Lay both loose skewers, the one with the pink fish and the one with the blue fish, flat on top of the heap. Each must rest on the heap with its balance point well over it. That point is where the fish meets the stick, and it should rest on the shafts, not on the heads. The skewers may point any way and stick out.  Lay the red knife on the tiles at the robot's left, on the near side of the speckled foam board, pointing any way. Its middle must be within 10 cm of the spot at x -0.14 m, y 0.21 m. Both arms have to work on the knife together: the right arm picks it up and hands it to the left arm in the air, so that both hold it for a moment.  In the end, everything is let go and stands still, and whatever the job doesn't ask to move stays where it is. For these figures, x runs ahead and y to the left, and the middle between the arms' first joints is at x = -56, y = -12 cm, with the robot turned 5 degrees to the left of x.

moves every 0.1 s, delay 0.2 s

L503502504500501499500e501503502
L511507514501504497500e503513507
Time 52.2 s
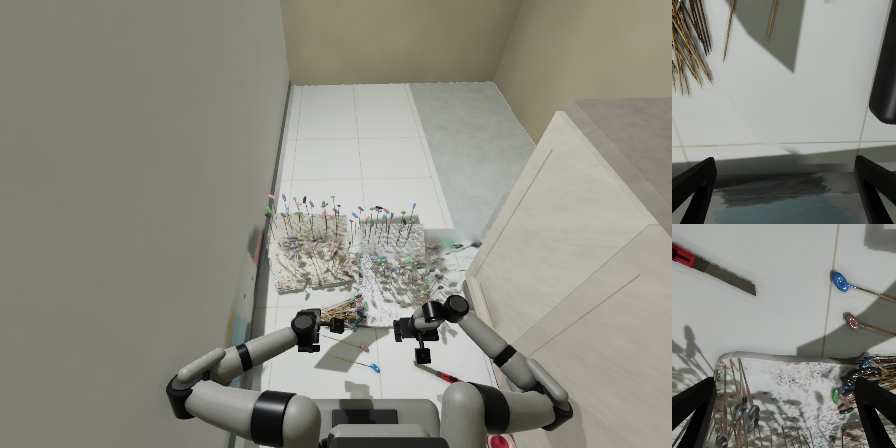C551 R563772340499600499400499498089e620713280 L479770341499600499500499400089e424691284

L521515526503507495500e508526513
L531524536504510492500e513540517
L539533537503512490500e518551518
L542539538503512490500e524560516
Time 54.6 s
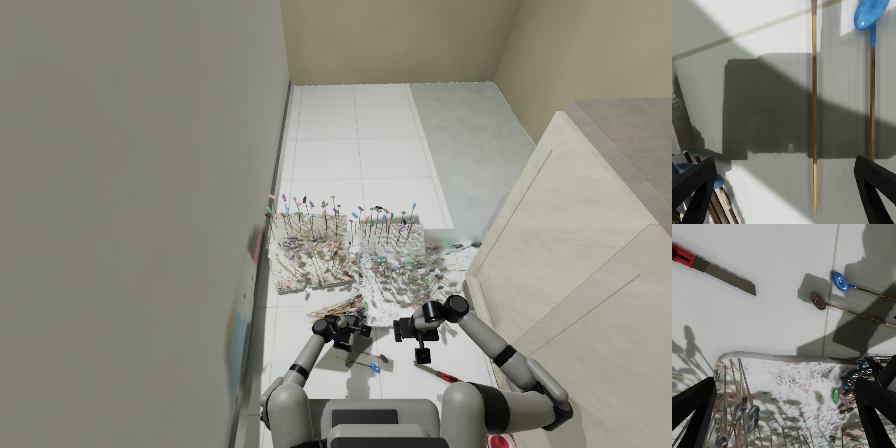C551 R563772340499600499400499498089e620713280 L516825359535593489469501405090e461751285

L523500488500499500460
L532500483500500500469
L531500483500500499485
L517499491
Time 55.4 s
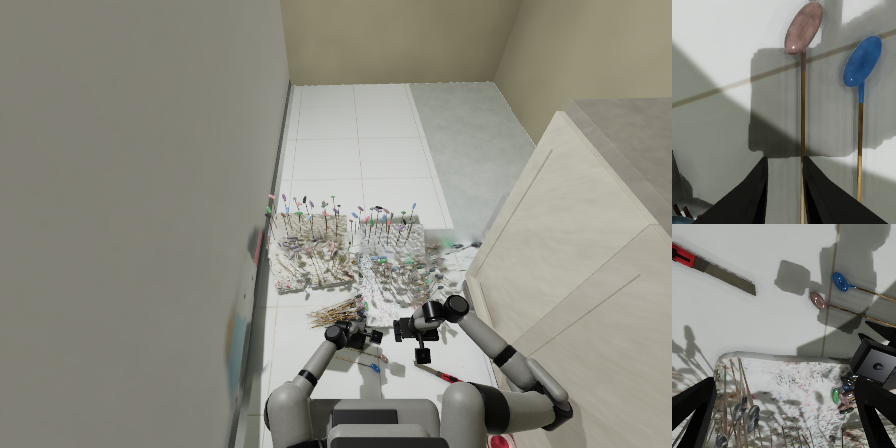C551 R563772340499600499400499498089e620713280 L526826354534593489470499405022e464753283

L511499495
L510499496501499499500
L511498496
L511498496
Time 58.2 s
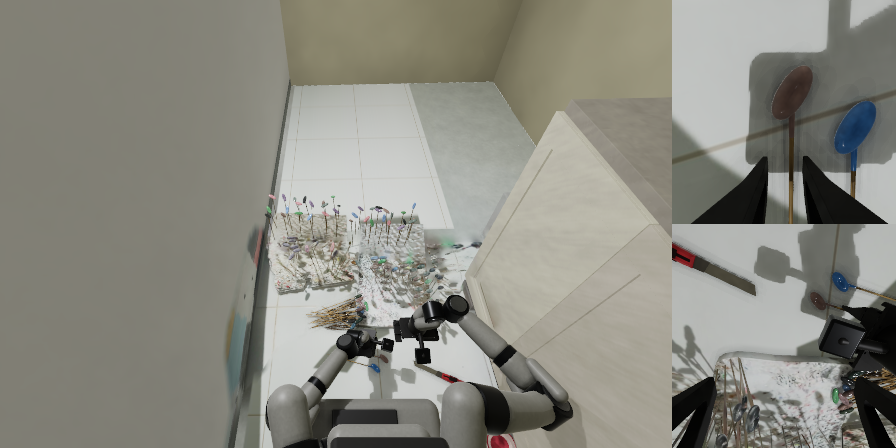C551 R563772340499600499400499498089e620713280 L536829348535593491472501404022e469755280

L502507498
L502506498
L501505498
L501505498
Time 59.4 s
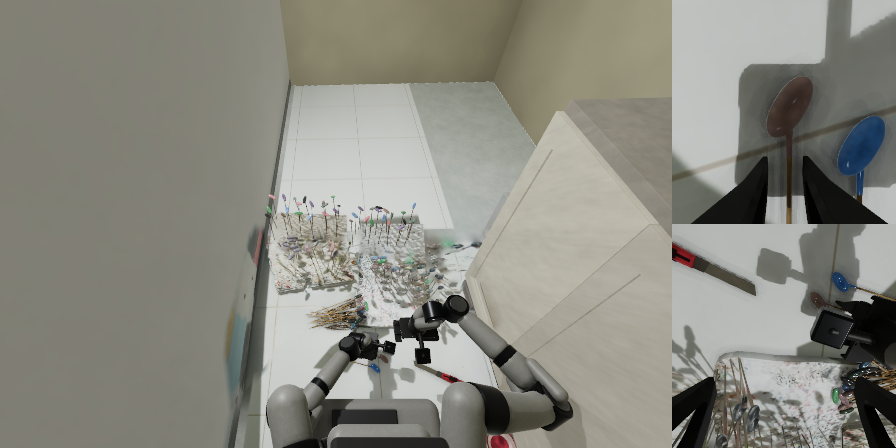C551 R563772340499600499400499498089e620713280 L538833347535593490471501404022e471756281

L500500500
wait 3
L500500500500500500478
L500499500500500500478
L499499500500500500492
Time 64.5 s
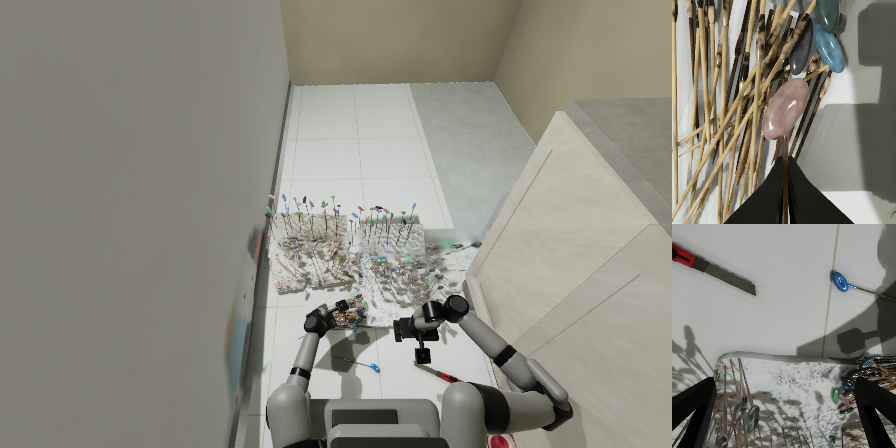C551 R563772340499600499400499498089e620713280 L496824376534593516541501409002e467755282

L502509498
L502506498
L502505499
L502507499
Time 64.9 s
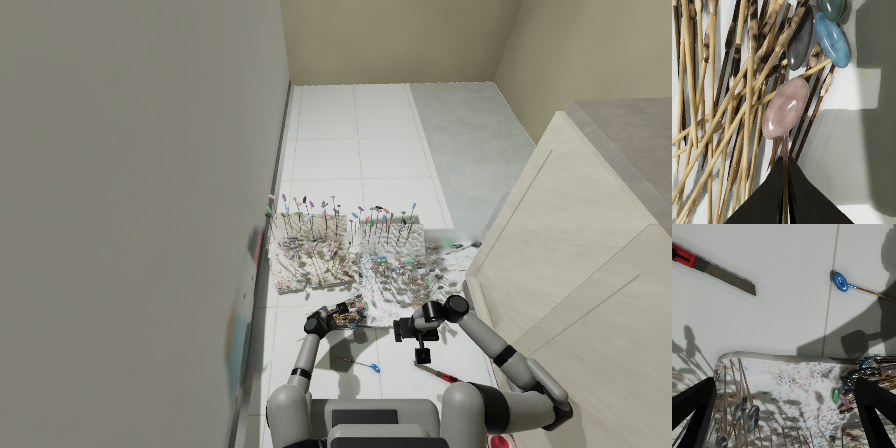C551 R563772340499600499400499498089e620713280 L496828376533593516541501409002e468755282

L501507499
L501505499
L501503500
L502501501500501500514
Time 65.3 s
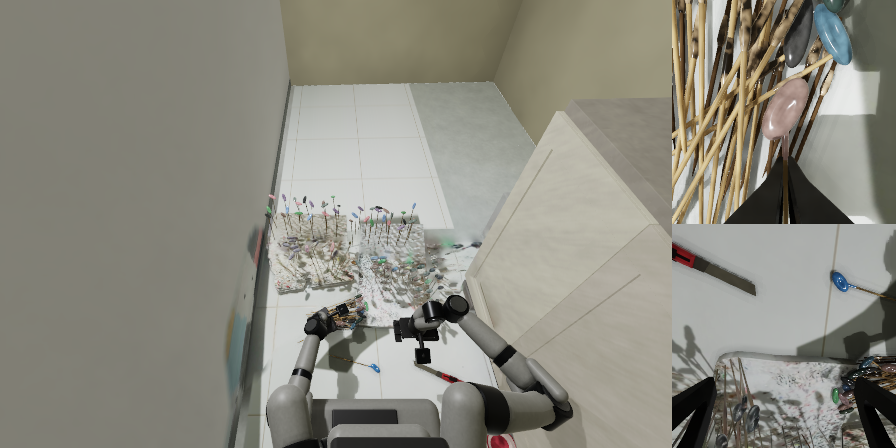C551 R563772340499600499400499498089e620713280 L496831375533593515541500409002e468755283

L502500501500501500508
L501499501500501500505
hold
hold
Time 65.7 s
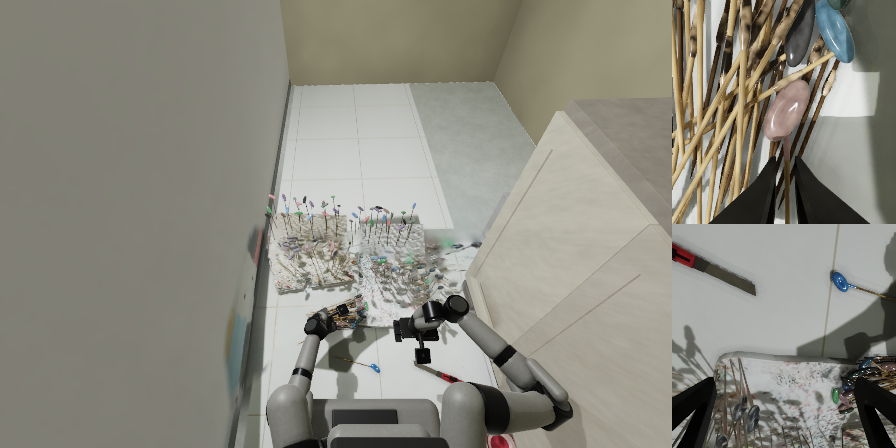C551 R563772340499600499400499498089e620713280 L496831375533593515541500409011e469755283

hold
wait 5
L497492499
L494484498
L495476492501503500513
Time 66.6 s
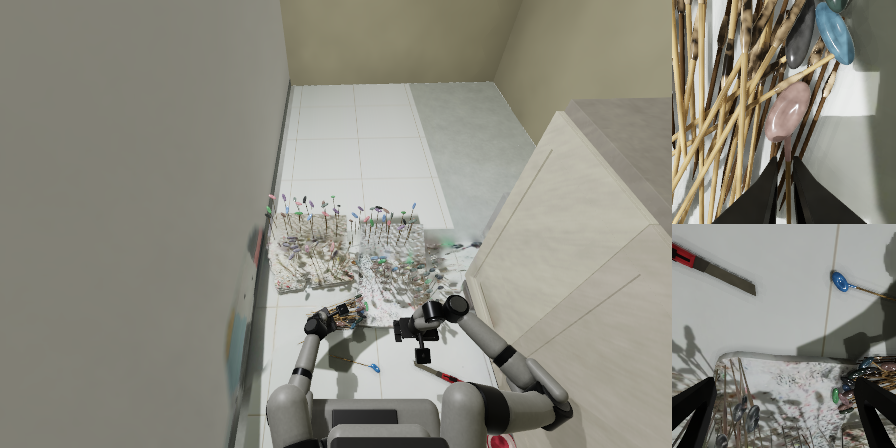C551 R563772340499600499400499498089e620713280 L496831375534593515540500408010e468755283

L499476483500506500513
L512488473499510500507
L521499468498513500500
L520503472498512500500
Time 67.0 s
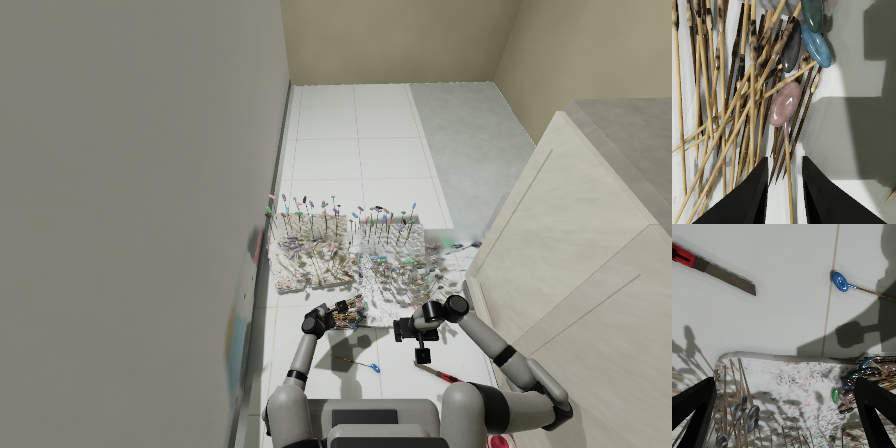C551 R563772340499600499400499498089e620713280 L496820374535593515534503406022e463756279

L518502475499512500500
L520500474500513501500
L519501476500512501500
L519504475500512500500
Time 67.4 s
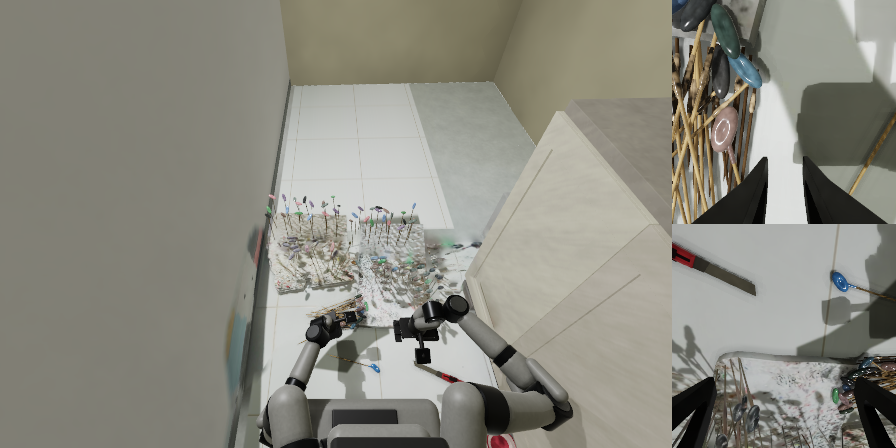C551 R563772340499600499400499498089e620713280 L504820364537593508518501402022e460756275

L518504474500513501500
L518504476500512501500
L519505476500512501500
L516506478500512501500
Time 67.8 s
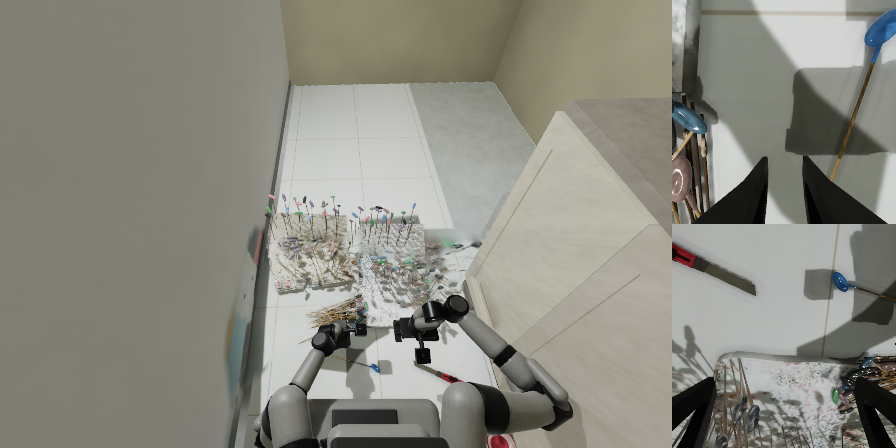C551 R563772340499600499400499498089e620713280 L513821354538593501501501400022e458756272

L518505477499512500500
L509503487500506500500
L506504489500505501500
L507504489500506501500
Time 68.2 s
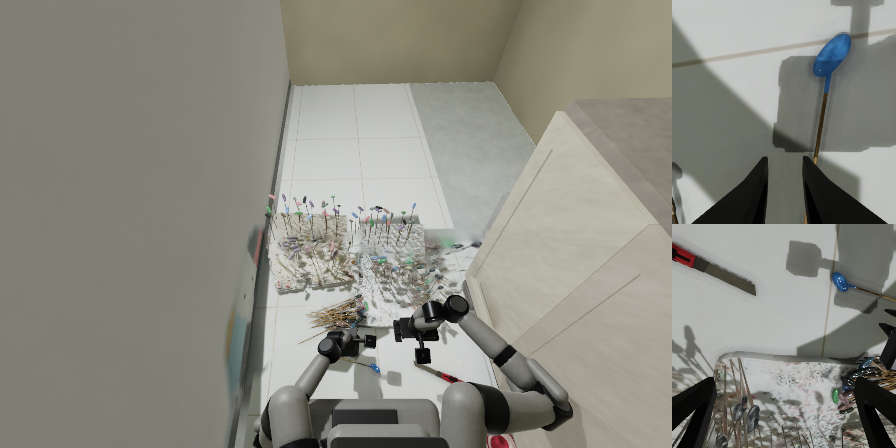C551 R563772340499600499400499498089e620713280 L520823347538593495486501401022e458756271

L510504487500506501500
L506503490500505501500
L504503491500504501500
L503503492500503501500
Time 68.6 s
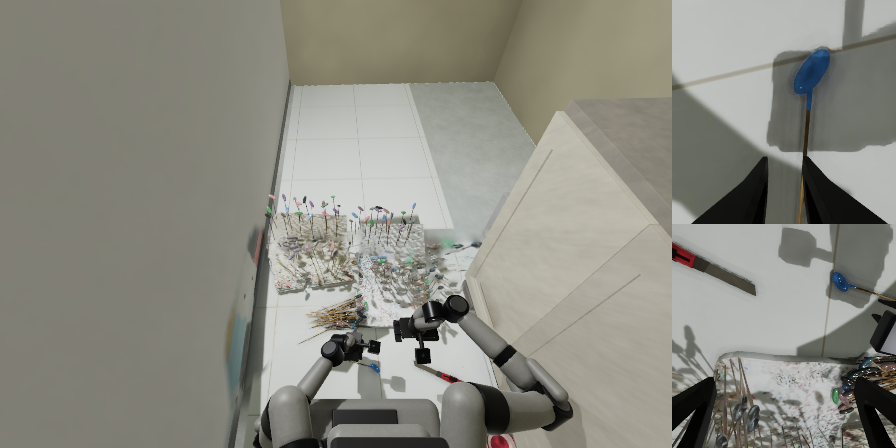C551 R563772340499600499400499498089e620713280 L524823343537593493479501402022e458756271

L503503492500503501500
L504503492500504501500
L504503492500504501500
L501503494
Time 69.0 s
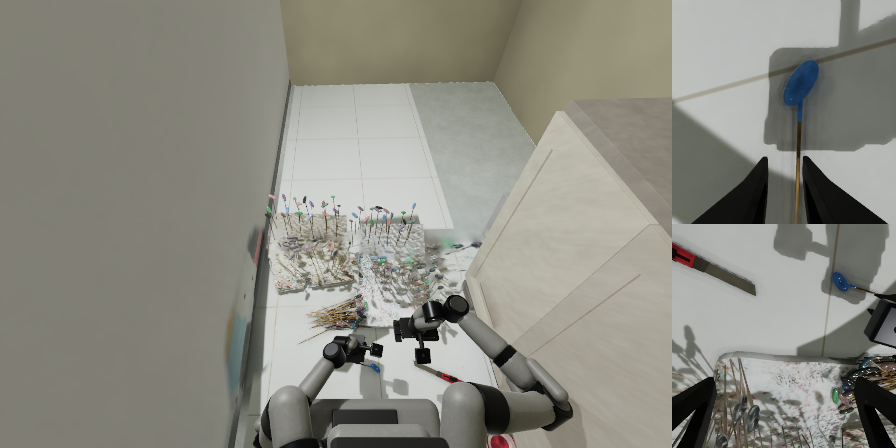C551 R563772340499600499400499498089e620713280 L526824341537593492475502403022e458756270

L499503496
L498503497
L498503497
L499502497
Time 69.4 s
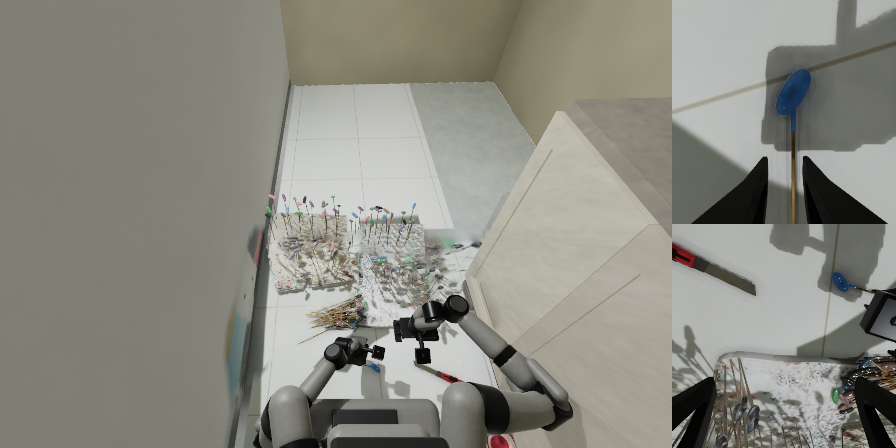C551 R563772340499600499400499498089e620713280 L527824340536593491472502404022e458756270

L499501498
hold
hold
hold
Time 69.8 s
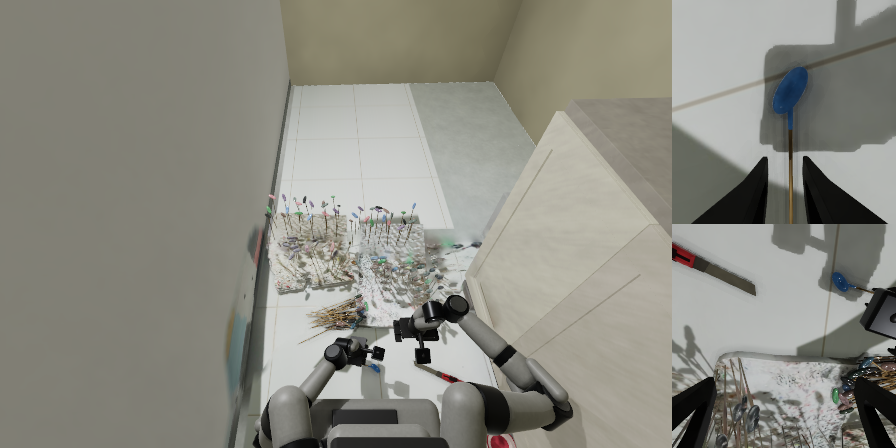C551 R563772340499600499400499498089e620713280 L526825339535593491472501404022e458756270

hold
L501504499
L502508498
L503512497
L505512497500499499500
L507509497
L506505499
L505505500
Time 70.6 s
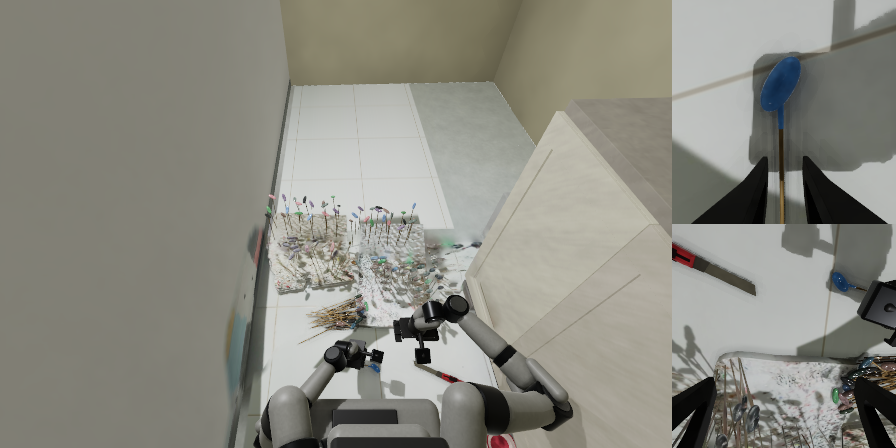C551 R563772340499600499400499498089e620713280 L525829338534593490472500404022e458757270

L506506500
L506506500
L506504500
L506504501
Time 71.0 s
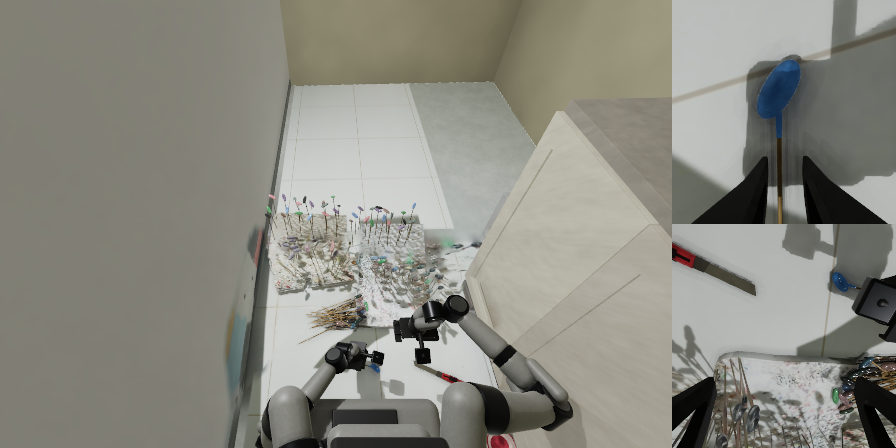C551 R563772340499600499400499498089e620713280 L526832337534593490472500404022e460757270

L506503501501499499478
L505500501501499499478
L504499500500499499492
L504499500
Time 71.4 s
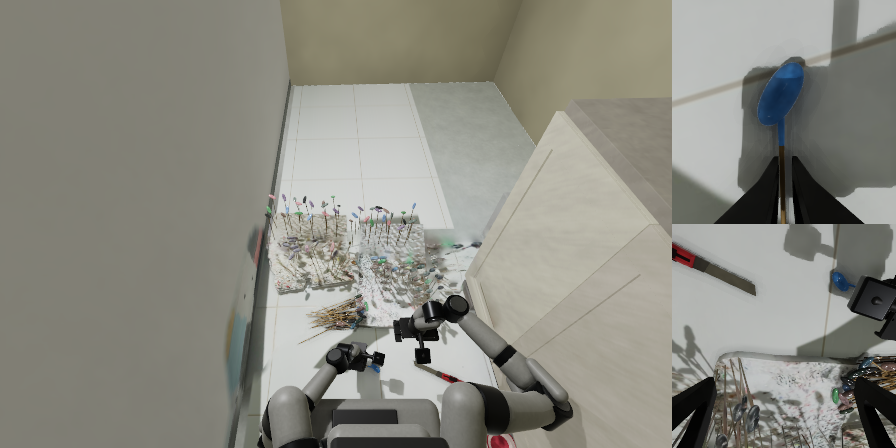C551 R563772340499600499400499498089e620713280 L527833337534593490472500404005e461758270

L504499500
L504499501
L503499500
hold
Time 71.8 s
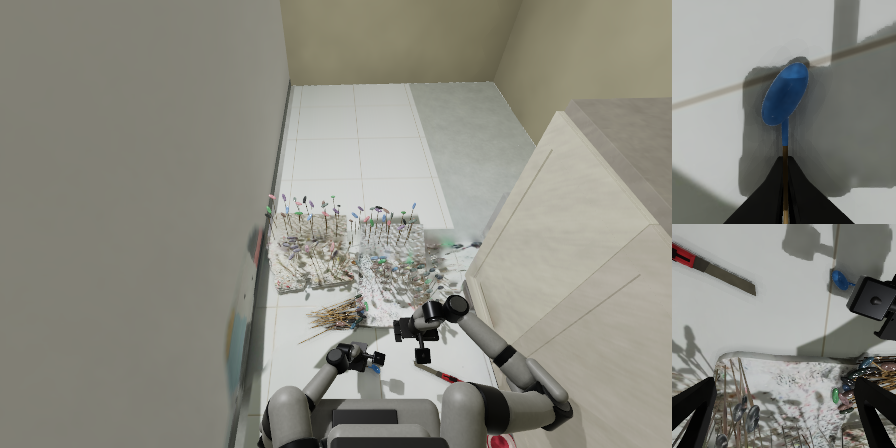C551 R563772340499600499400499498089e620713280 L527833337535593490472500404002e461758270

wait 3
L500492501
L500484500
L496473502
L490469504
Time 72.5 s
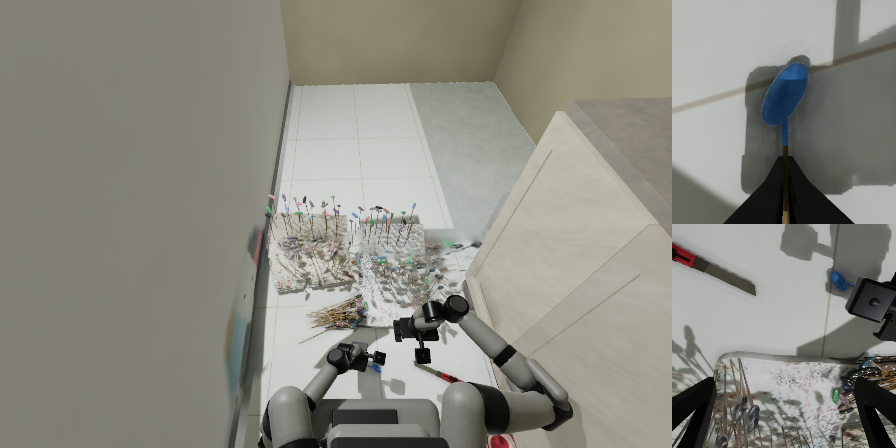C551 R563772340499600499400499498089e620713280 L528831338536593491473501404002e461758270

L478479513499493501498
L471489522500486501498
L476496517500489501498
L478499515500491500498
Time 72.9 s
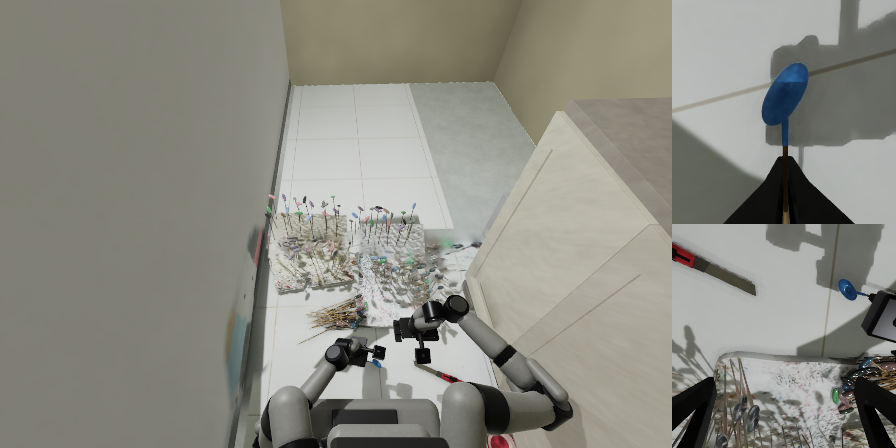C551 R563772340499600499400499498089e620713280 L525822340537593493479501402002e458757269

L477501517499489499498
L473501521500489500498
L475501520500489500498
L472502521500488500498
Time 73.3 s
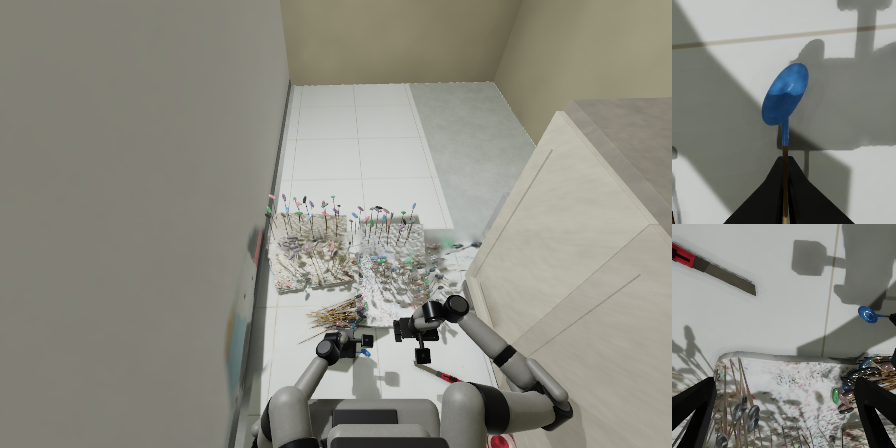C551 R563772340499600499400499498089e620713280 L516821348537593498494501400002e457757269

L474501522500488500498
L476501520500489500498
L475501522500488499498
L474499523500488500498
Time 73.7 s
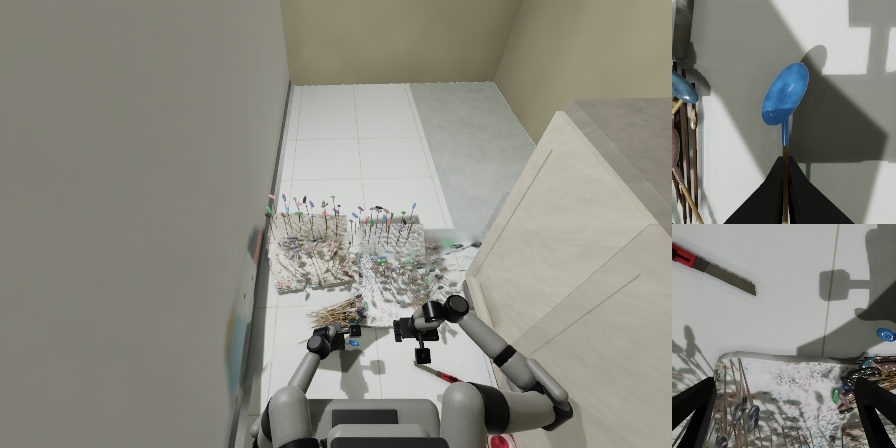C551 R563772340499600499400499498089e620713280 L506823355536593504509500400003e457757270

L474499523500488500498
L478498523501489499498
L476499522501489500498
L486498514500494500498
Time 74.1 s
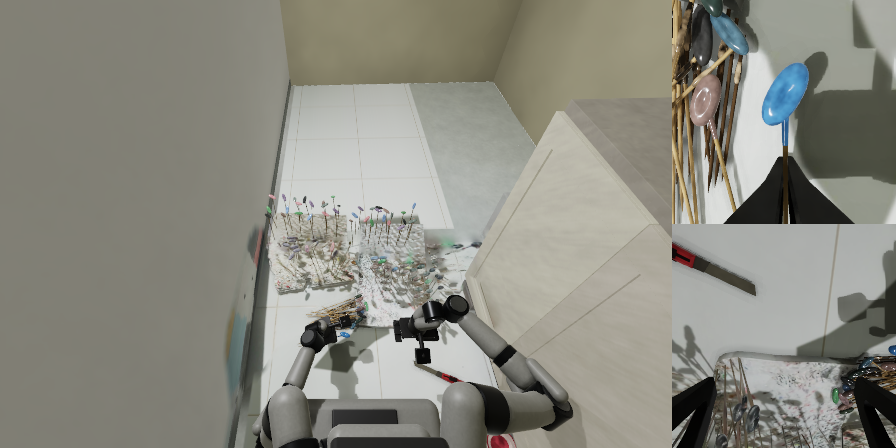C551 R563772340499600499400499498089e620713280 L496824362536593509525500403002e458757272

L490498512500495499498
L489498512500494499498
L485498513501494500498
L489497511501495500498
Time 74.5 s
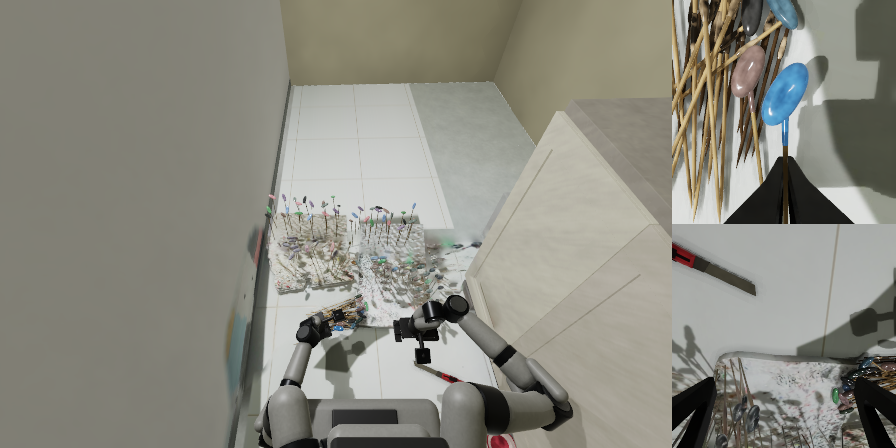C551 R563772340499600499400499498089e620713280 L491824367535593512534500406002e459757274

L491497509500496500498
L492498508500497499498
L491498508500497499498
L491498508501496500498
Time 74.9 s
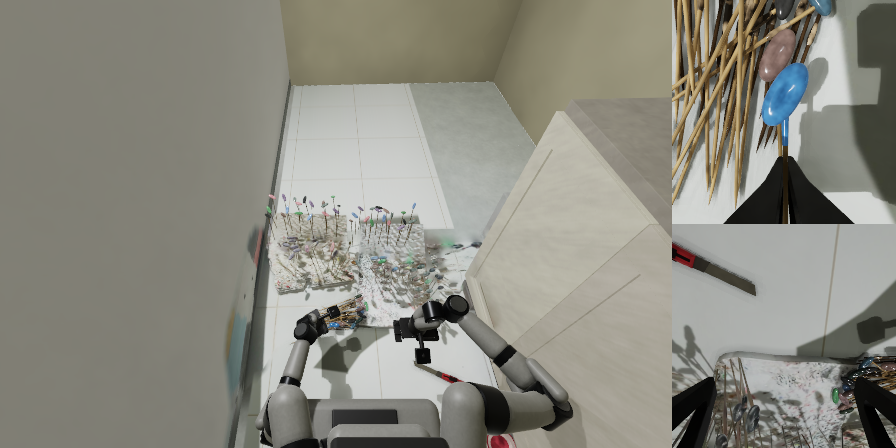C551 R563772340499600499400499498089e620713280 L487824370533593514540500408002e460756276

L493497509501497500498
L494497507
L494497505
L497497504
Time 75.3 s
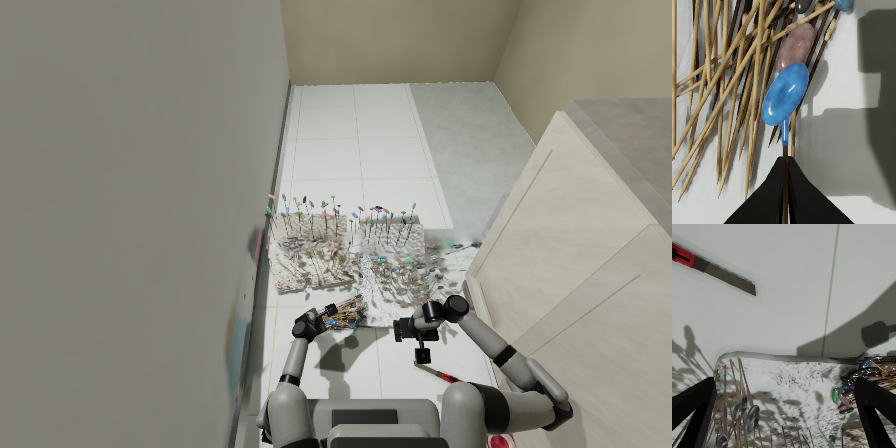C551 R563772340499600499400499498089e620713280 L485824372533593516543500410002e461756277

L497498503
L497498502
L498498502
hold
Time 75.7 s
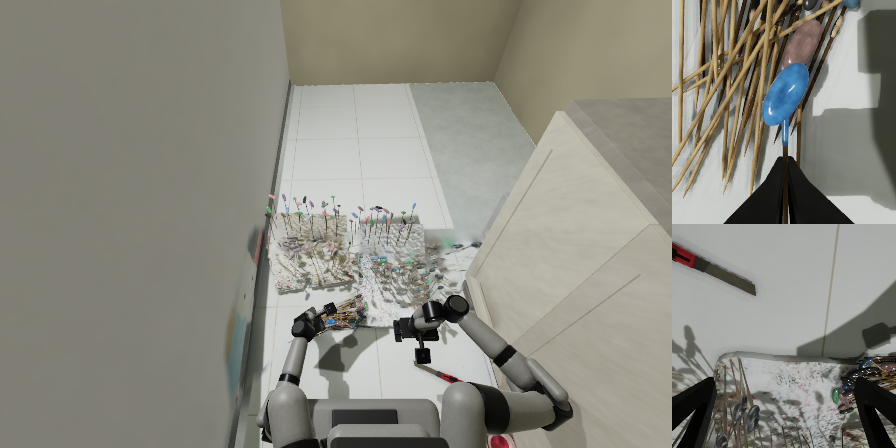C551 R563772340499600499400499498089e620713280 L484824373533593516543500410002e461756278

hold
hold
hold
hold
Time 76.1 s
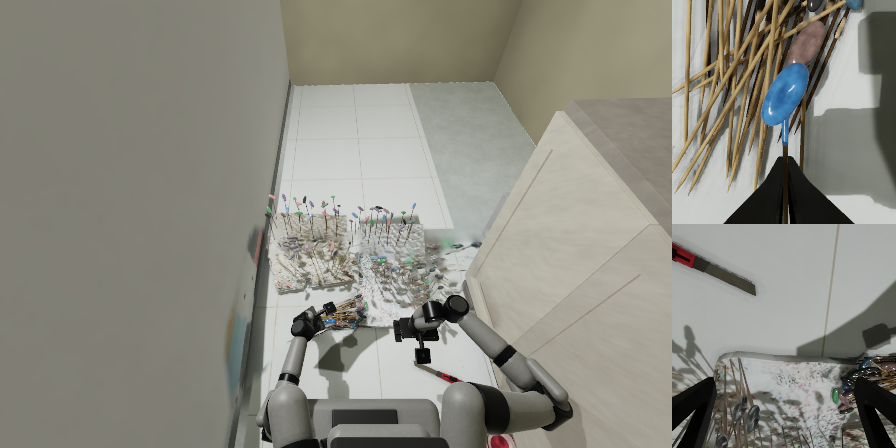C551 R563772340499600499400499498089e620713280 L484823373533593517544501410002e461756278

L499505499
L500509499
L500511499500499500498
L502509500
L502508501
L502506500
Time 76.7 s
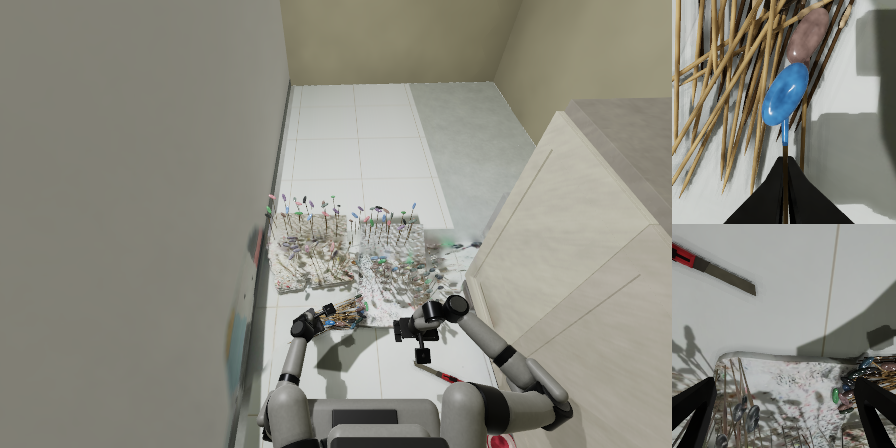C551 R563772340499600499400499498089e620713280 L483827373532593516544500410002e461756278

L502505501
L502505502
L501505501
L502503501
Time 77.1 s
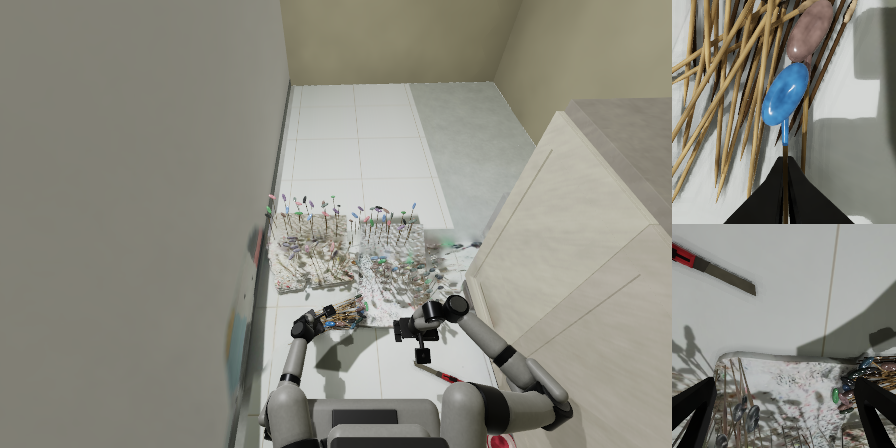C551 R563772340499600499400499498089e620713280 L483830373532593516544500410002e462756278

L501502502
L501501502501500500514
L501500502501500500508
L502499501500500500505
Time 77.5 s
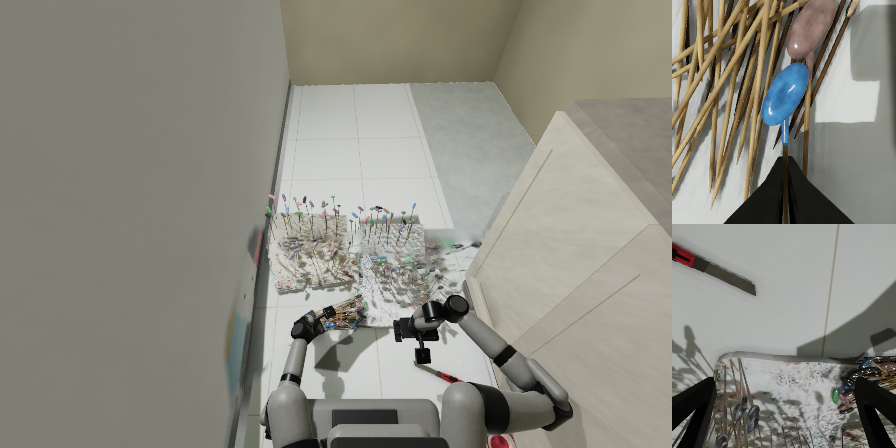C551 R563772340499600499400499498089e620713280 L483831373533593516544500410003e463756279

L502499501
hold
hold
hold
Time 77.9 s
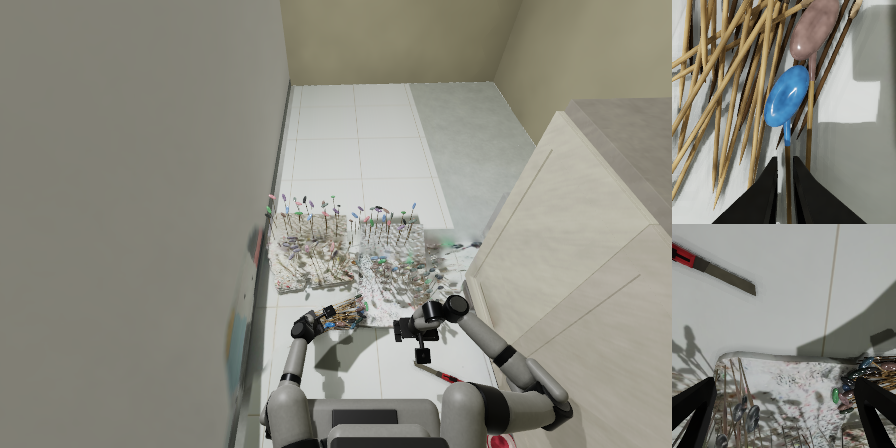C551 R563772340499600499400499498089e620713280 L483831373533593517544500410010e463756279

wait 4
L498494499
L496489498
L492478497
L487473493
L486472491
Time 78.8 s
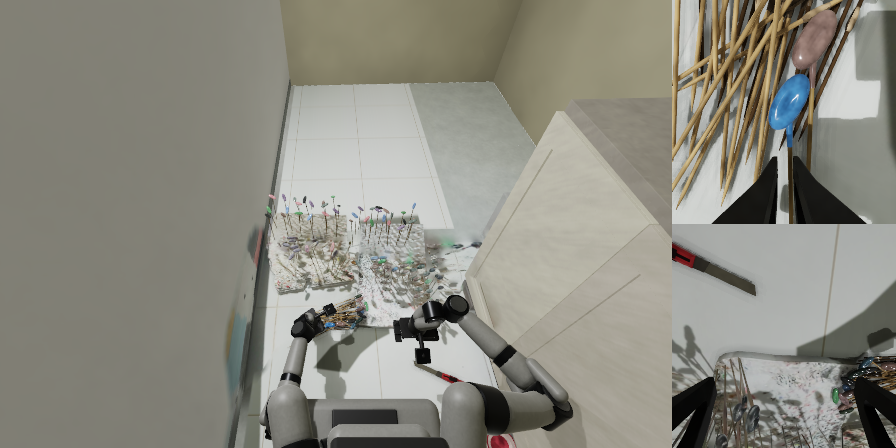C551 R563772340499600499400499498089e620713280 L483827374533593517545501411010e462756278

L488474489
L491486492
L494496496
L499502496
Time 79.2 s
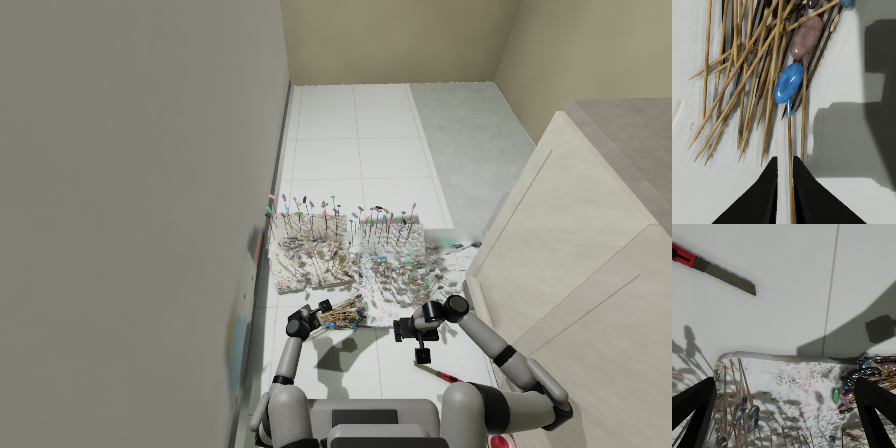C551 R563772340499600499400499498089e620713280 L480815372533593518544502410010e457755275

L499502496
L499502496
L499502496
L499502497
hold
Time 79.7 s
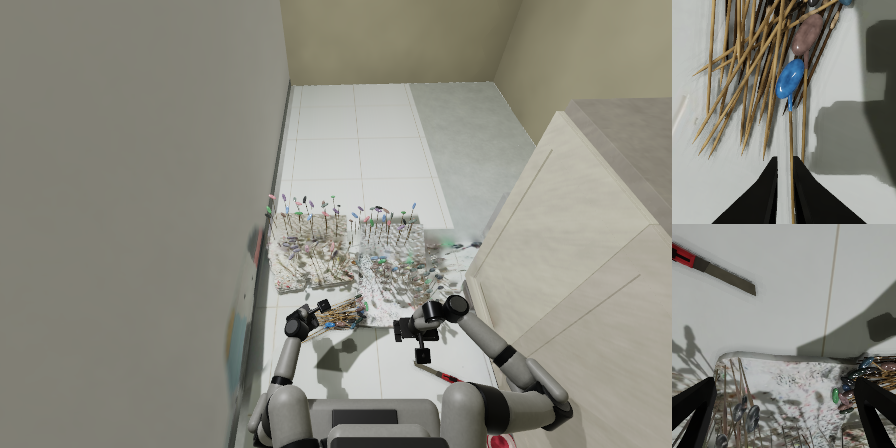C551 R563772340499600499400499498089e620713280 L479815372533593517544501410010e456755274

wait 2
R499501500500501501500e500502499
R496504501500504503500e499508497
R493507502499508507500e498517493
R490513500498512510500e497526488
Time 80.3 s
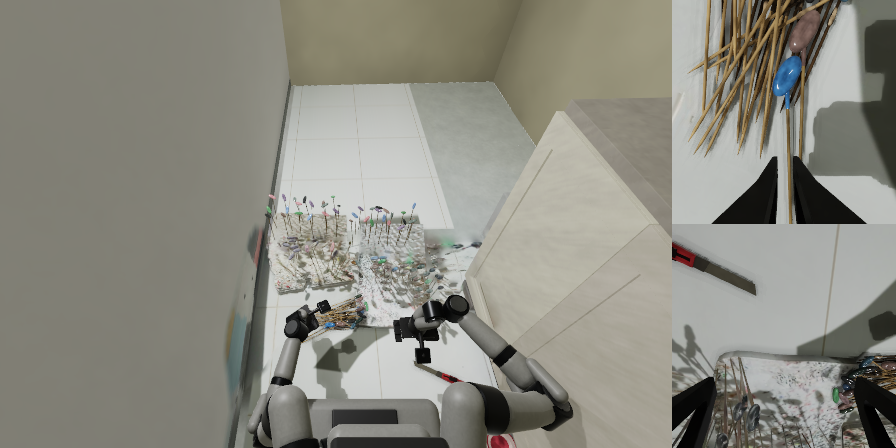C551 R563772341499600500400499499089e620714280 L479815371533593517544501410010e455755274

R487517498497515513500e496533483
R488521497496518515500e494537477
R493524496495522515500e492539471
R499527493494525515500e490540464
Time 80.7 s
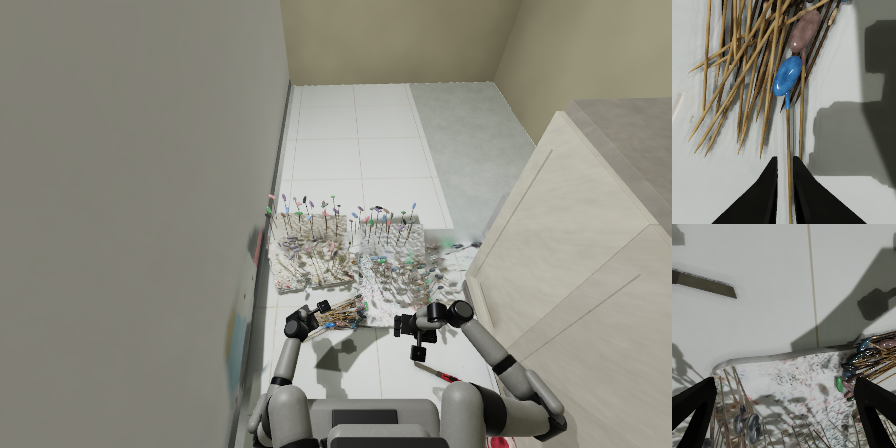C551 R561776343486599500403486518089e619723275 L479815371533593517544501410010e455755274

R505530489494527514500e488539457
R512533485493528513500e486535452
R519534479493529511500e484530448
R525534474493530509500e483524445
